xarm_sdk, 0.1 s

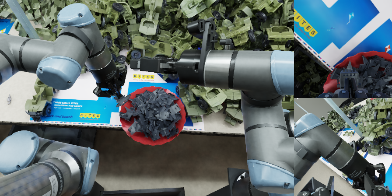R 213 49 353, 27 90 -35, 60 -44 -67, 52. L 249 140 143, -2 -19 -98, 79 -60 10, 6. Camera -118 -10 731, 53 7 -85, 12 -99 -1
right.set_servo_cartesian([212.9, 48.9, 353.0, -117.6, -41.4, 2.0])
right.set_gripper_position(500)
left.set_servo_cartesian([248.9, 140.4, 143.2, 174.1, 9.7, 51.7])
left.set_gripper_position(59)

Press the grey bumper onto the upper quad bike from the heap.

right.set_servo_cartesian([212.8, 48.8, 352.9, -117.5, -41.3, 1.9])
right.set_gripper_position(501)
left.set_servo_cartesian([228.3, 158.0, 187.3, 183.7, 19.9, 55.3])
left.set_gripper_position(0)
